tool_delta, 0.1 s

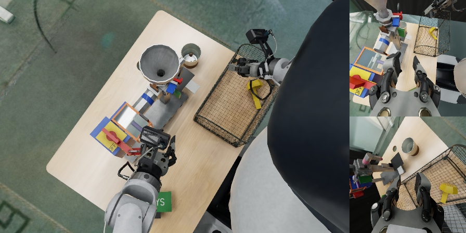R 200 902 355, -62 69 39, 79 54 31, 37. L -23 801 104, 30 54 79, 94 0 -35, 29. Camera 1107, 0 98 20, 100 0 0

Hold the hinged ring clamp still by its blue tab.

R503487501507496502501 L522494518498501501501
